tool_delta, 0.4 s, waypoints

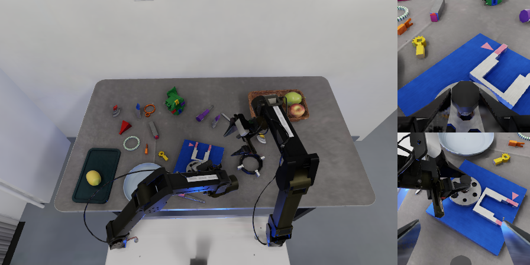R 102 775 432, -69 70 -20, -27 1 96, 84. L -36 909 399, -43 52 74, 87 0 50, 27. Camera 986, -2 85 53, 100 3 0

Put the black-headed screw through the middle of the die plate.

R500500500500500500501 L489501504500500501473
